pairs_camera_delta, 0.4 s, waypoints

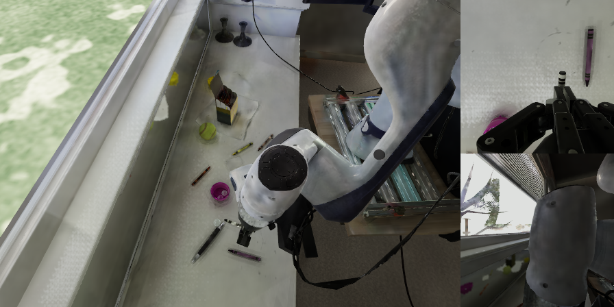R 42 194 629, -10 51 86, -35 79 -51, 6. Camera 721, 0 -52 -85

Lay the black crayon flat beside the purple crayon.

position x=+0 y=+72 z=-18 rotation rx=+1.0 ry=-0.8 rz=-1.5 grip=-6
